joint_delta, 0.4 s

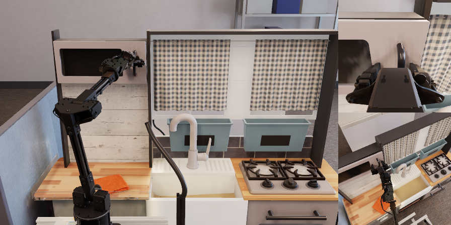R joints -18 -13 -1 28 28 -28, 386 -77 421, 97 -8 -21, -8 -100 2, 48. Camera -771 -220 659, 94 1 -34, 1 -100 0

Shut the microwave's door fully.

R497533470530508477499
